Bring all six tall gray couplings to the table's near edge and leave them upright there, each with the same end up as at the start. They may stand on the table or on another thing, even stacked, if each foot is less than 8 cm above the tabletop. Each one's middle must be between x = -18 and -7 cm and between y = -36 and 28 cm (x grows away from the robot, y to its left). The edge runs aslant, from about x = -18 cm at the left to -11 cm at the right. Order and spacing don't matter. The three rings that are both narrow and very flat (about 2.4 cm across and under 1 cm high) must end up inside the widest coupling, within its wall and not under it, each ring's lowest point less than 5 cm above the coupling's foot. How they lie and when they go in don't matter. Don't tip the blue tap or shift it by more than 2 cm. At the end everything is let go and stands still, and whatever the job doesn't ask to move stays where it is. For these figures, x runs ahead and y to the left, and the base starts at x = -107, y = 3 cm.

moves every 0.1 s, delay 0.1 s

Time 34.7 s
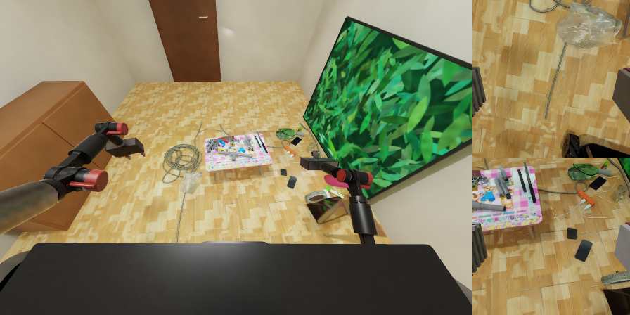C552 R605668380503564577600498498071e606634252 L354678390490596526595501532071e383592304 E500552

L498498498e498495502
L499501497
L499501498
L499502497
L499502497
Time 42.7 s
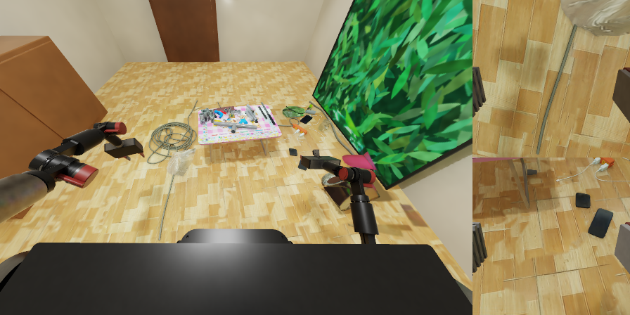C551 R602665383501564576600498500071e605633257 L351681389491596525594500534071e380582309 E500552

R500507500 L499507500
R500505500 L499507501
R500507500 L500507501
R500505500 L500505500
R500505500e500502499 L500505500
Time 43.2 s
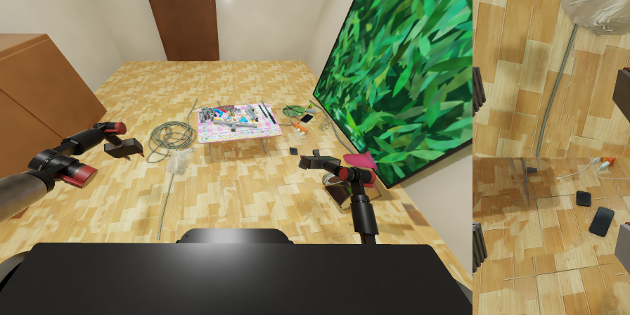C553 R603666379502565576600498499071e606634252 L353682386491596525594500534071e381583306 E500552

R500504500 L500504500
R500504500 L500504500
R500504500 L500505500
R500504500 L500505500
R500505500 L500505501
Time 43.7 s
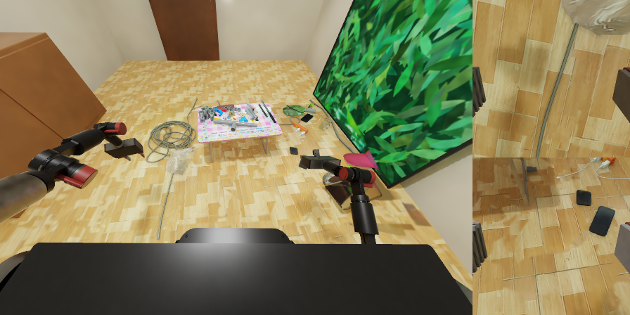C552 R601665375501565576600498500071e605633248 L351681381491597525594500534071e379582300 E500552

R500504500 L499504500
R500504500 L500504500
R500504500 L500504500
R500505500 L500505500
R500503500 L500504500
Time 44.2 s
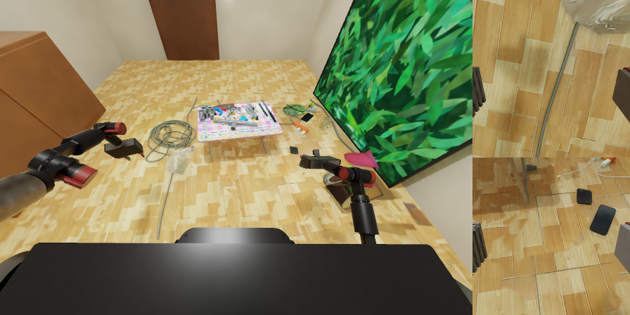C552 R600661380503564576600498498071e601630253 L350677390491596525595500532071e377579309 E500552

hold
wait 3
Le499501500
L503501500500499498500e498502498
L507501499500499496500e496505497
L511500498499498495500e494507495
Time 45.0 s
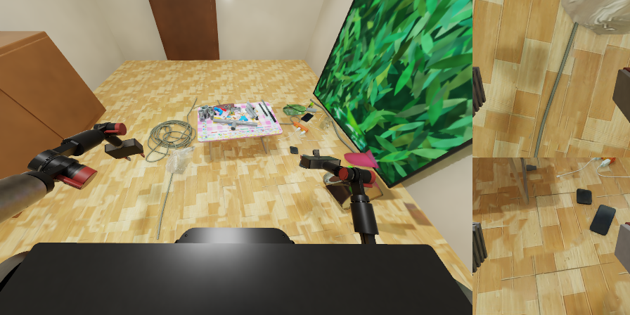C552 R600661380503564576600498498071e601630253 L351678390494597525594497534071e376580308 E500552

L513499497499497494500e492508493
L515498496499497493500e491510491
L516495495499497492500e491509491
L516493494499497492500e490510489
L515489493499496492500e488511488
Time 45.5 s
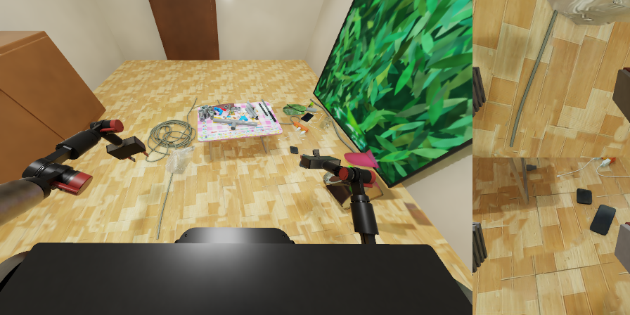C552 R600661380503564576600498498071e601630253 L360675388506597523591485539071e370584304 E500552

L513484492499496491500e487511486
L511480490500496491500e487511484
L508477487500496492500e485512482
L504473485500497494500e486510482
L500470482499497495500e486509482
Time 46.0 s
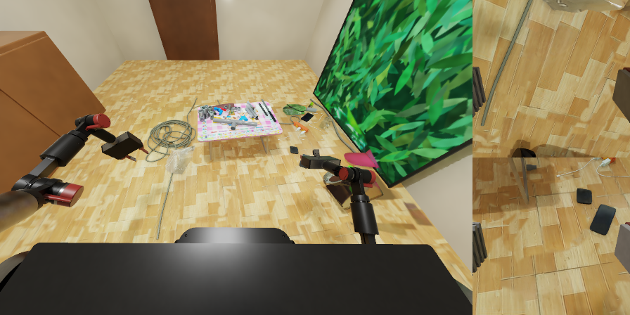C552 R600661380503564576600498498071e601630253 L365663382519595524584472546071e362591295 E500552

L497468478499497496500e486508481
L494465475500497497500e485509478
L492464471500497499500e485508477
L489464468500497501500e485507477
L486464465501497502500e486505477
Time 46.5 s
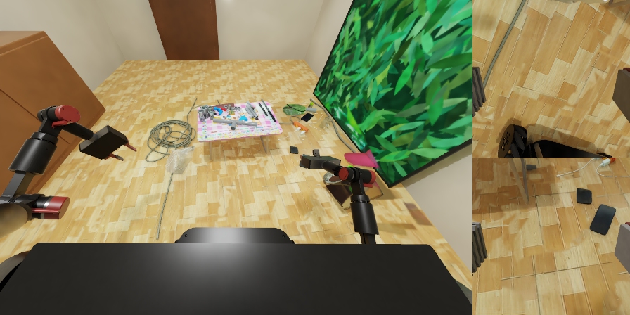C552 R600661380503564576600498498071e601630253 L362643368522594525580468552071e354595284 E500552

L485465462501497504500e487504477
L485466460500498506500e487502479
L485469459500498507500e488500480
L485470458500497508500e489500480
L485472458501497509500e490499481
